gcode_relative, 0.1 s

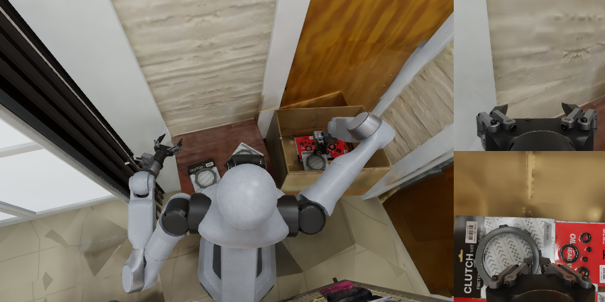R 451 -439 -100, 1 9 -100, 99 12 2, 13. L 415 324 155, 92 -27 -29, -27 -96 3, 90. Camera -176 34 1165, 45 2 -89, 2 -100 -2

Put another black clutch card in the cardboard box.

T1 G91 G1 X-9.6 Y-0.9 Z-6.3 A0.0 B0.0 C0.0 S0.0
